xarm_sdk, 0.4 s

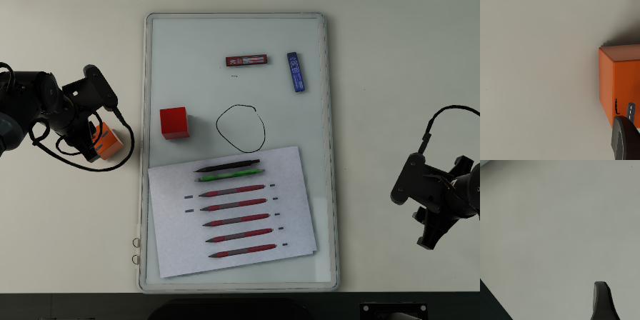R 217 -352 125, 0 -1 -100, 85 -53 1, 39. L 386 257 82, 0 0 -100, -85 -52 0, 16. Camera 164 -17 865, 19 -2 -98, -4 -100 1
right.set_servo_cartesian([216.7, -351.6, 125.4, 179.7, 0.2, 58.2])
right.set_gripper_position(333)
left.set_servo_cartesian([385.7, 256.7, 81.5, -179.8, -0.1, -58.4])
left.set_gripper_position(136)

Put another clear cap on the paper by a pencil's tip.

right.set_servo_cartesian([216.7, -351.6, 125.4, 179.7, 0.3, 58.2])
right.set_gripper_position(344)
left.set_servo_cartesian([385.4, 257.6, 59.5, -179.8, -0.1, -58.2])
left.set_gripper_position(138)
